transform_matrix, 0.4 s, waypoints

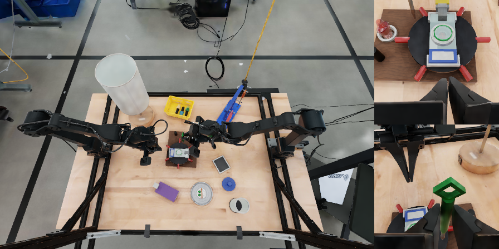R 34 28 164, 15 83 -53, 98 -19 -1, 10. L -8 146 102, -2 -65 -76, -100 2 1, 0. Camera -253 6 932, 41 1 -91, 1 -100 -1
right matrix: 0.108 0.982 0.154 0.034 0.519 -0.188 0.834 0.028 0.848 -0.010 -0.530 0.164; gripper: 0.010
left matrix: -0.008 -1.000 -0.020 -0.008 -0.760 0.019 -0.649 0.146 0.650 0.010 -0.760 0.102; gripper: 0.000

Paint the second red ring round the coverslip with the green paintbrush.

right matrix: 0.097 0.982 0.164 0.005 0.527 -0.190 0.828 0.033 0.844 0.006 -0.536 0.172; gripper: 0.000
left matrix: -0.008 -1.000 -0.020 -0.007 -0.761 0.019 -0.649 0.146 0.649 0.010 -0.761 0.102
